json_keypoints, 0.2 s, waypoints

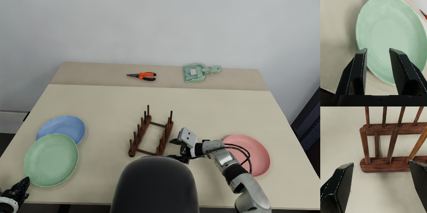R 359 -26 74, 22 88 -43, 97 -25 0, 63. L 206 433 69, 93 11 -35, 30 -78 55, 26. Camera -66 2 731, 70 2 -72, 6 -100 3
{"right": {"points": [331.9, -131.4, 125.1, 318.3, -16.0, 73.8, 399.0, -36.7, 73.4]}, "left": {"points": [94.0, 420.3, 111.8, 212.4, 415.2, 81.9, 198.6, 451.1, 56.6]}}

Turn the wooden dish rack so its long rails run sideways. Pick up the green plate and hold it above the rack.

{"right": {"points": [331.7, -129.8, 126.1, 318.2, -14.7, 74.6, 397.7, -34.7, 74.5]}, "left": {"points": [91.0, 431.8, 113.1, 209.6, 431.7, 84.0, 194.4, 465.8, 57.6]}}
